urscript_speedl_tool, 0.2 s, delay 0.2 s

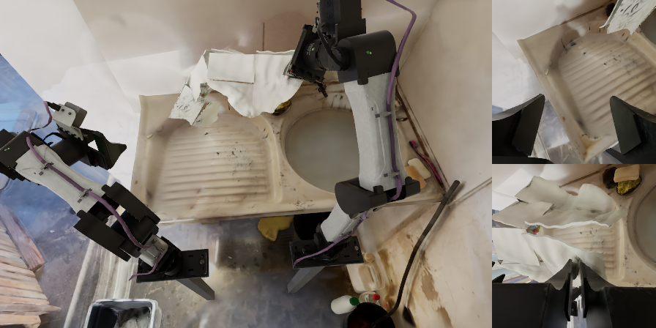R 94 468 523, -31 61 73, 88 47 -2, 9. L -369 606 427, 44 31 84, 89 -2 -46, 87. Camera 894, -1 86 50, 100 2 0

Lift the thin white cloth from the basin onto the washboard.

speedl(in_tool([-0.020, -0.027, 0.000, 0.00, -0.02, -0.14]), a=5) # right
rq_move(255) # right
speedl(in_tool([0.000, 0.000, 0.000, 0.00, 0.00, 0.00]), a=5) # left
rq_move(0) # left
